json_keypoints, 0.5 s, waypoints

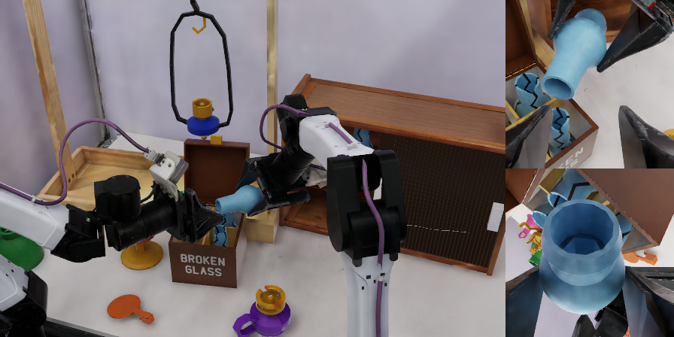R 339 -7 191, 20 47 -86, -65 -59 -47, 59. L 249 46 215, 85 -52 -4, -51 -85 8, 49. Camera -545 -301 884, 79 26 -55, 31 -95 0
{"right": {"points": [315.1, -63.0, 294.6, 364.9, 16.4, 209.9, 313.7, -30.2, 172.7]}, "left": {"points": [146.5, 108.1, 219.9, 231.3, 16.5, 217.6, 266.7, 75.5, 211.7]}}

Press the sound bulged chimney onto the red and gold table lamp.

{"right": {"points": [315.6, -64.9, 294.1, 357.3, 10.0, 204.3, 314.5, -28.0, 175.5]}, "left": {"points": [146.5, 108.1, 219.9, 231.4, 16.6, 217.5, 266.6, 75.4, 211.7]}}
